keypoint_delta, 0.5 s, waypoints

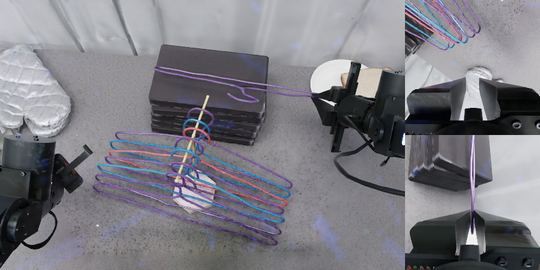R 239 680 487, -44 56 70, 14 -73 67, 5. L -228 645 292, -6 80 59, -77 34 -54, 17. Camera 872, 1 86 51, 100 -1 0

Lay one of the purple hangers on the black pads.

R482540535515432553510430533 L492509551540532428521539437
